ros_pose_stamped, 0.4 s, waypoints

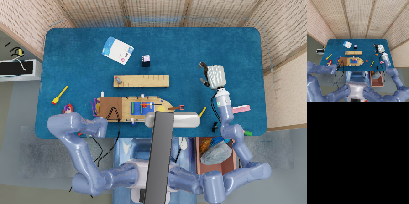R 501 -201 330, 19 65 -74, 87 23 43, 45, tips -35 78 133, -33 143 133, -28 83 92, -42 84 79, -72 98 93. L 260 299 124, 54 -56 -63, -4 73 -68, 20, tips 16 82 123, 13 126 124, 15 85 84, 29 85 71, 58 99 87. Camera 167 9 1422, 17 1 -99, 6 -100 0
right_pose: {position: {x: 0.5007, y: -0.2008, z: 0.3304}, orientation: {x: -0.516, y: -0.777, z: -0.346, w: 0.106}}
right_gripper: {position: 0.0448}
right_thumb: {thumb_x: -0.0348, thumb_y: 0.0781, thumb_z: 0.1328}
right_index: {index_x: -0.0332, index_y: 0.1432, index_z: 0.1331}
right_middle: {middle_x: -0.0278, middle_y: 0.0834, middle_z: 0.0920}
right_ring: {ring_x: -0.0419, ring_y: 0.0840, ring_z: 0.0785}
right_little: {little_x: -0.0717, little_y: 0.0976, little_z: 0.0926}
left_pose: {position: {x: 0.2602, y: 0.2989, z: 0.1238}, orientation: {x: -0.122, y: 0.894, z: -0.347, w: 0.255}}
left_gripper: {position: 0.0199}
left_thumb: {thumb_x: 0.0164, thumb_y: 0.0823, thumb_z: 0.1231}
left_index: {index_x: 0.0134, index_y: 0.1262, index_z: 0.1242}
left_middle: {middle_x: 0.0150, middle_y: 0.0851, middle_z: 0.0844}
left_ring: {ring_x: 0.0291, ring_y: 0.0850, ring_z: 0.0709}
left_little: {little_x: 0.0578, little_y: 0.0989, little_z: 0.0873}

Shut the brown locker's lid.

right_pose: {position: {x: 0.5007, y: -0.2007, z: 0.3304}, orientation: {x: -0.516, y: -0.777, z: -0.346, w: 0.106}}
right_gripper: {position: 0.0502}
right_thumb: {thumb_x: -0.0347, thumb_y: 0.0782, thumb_z: 0.1327}
right_index: {index_x: -0.0331, index_y: 0.1426, index_z: 0.1331}
right_little: {little_x: -0.0716, little_y: 0.0975, little_z: 0.0925}
left_pose: {position: {x: 0.2589, y: 0.3073, z: 0.1070}, orientation: {x: -0.131, y: 0.880, z: -0.382, w: 0.251}}
left_gripper: {position: 0.0183}
left_thumb: {thumb_x: 0.0164, thumb_y: 0.0822, thumb_z: 0.1232}
